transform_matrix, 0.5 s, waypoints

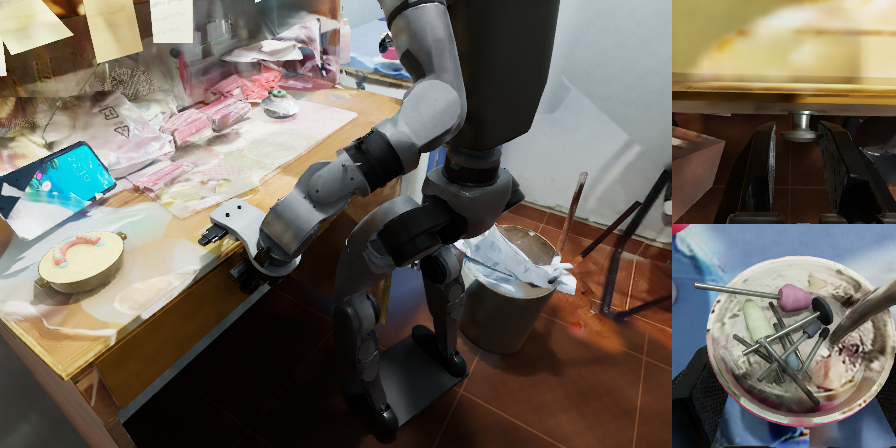R 358 -200 172, 75 -28 -59, -34 -94 1, 68. L -13 398 39, 50 17 -85, 34 -94 2, 23. Camera -422 548 467, 63 -47 -62, -59 -81 0
right matrix: 0.561 -0.341 0.754 0.358 -0.191 -0.940 -0.282 -0.200 0.805 0.014 -0.593 0.172; gripper: 0.068
left matrix: 0.797 0.344 0.496 -0.013 0.301 -0.939 0.166 0.398 0.523 0.017 -0.852 0.039; gripper: 0.023

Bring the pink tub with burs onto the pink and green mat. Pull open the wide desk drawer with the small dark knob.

right matrix: 0.548 -0.343 0.763 0.360 -0.196 -0.939 -0.281 -0.201 0.813 0.005 -0.582 0.186; gripper: 0.027
left matrix: 0.795 0.336 0.504 -0.007 0.291 -0.942 0.170 0.397 0.532 0.012 -0.847 0.038; gripper: 0.000
